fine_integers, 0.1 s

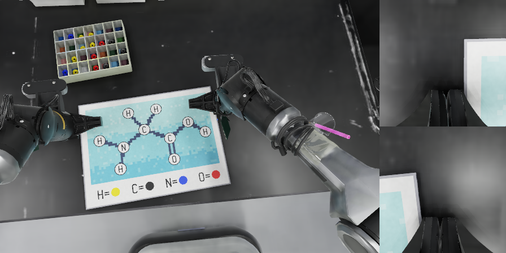R 439 -71 16, 26 -3 -96, 3 -100 4, 0. L 406 279 15, 25 6 -97, 6 -100 -4, 0. Camera 218 48 632, 27 -6 -96, -9 -100 4
43942,-7088,1605,30774,547,4136,0,40611,27945,1453,-30663,-907,-3874,0

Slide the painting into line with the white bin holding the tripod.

43340,-8970,2093,31147,636,4235,0,41944,22111,2821,-30993,-589,-4462,0
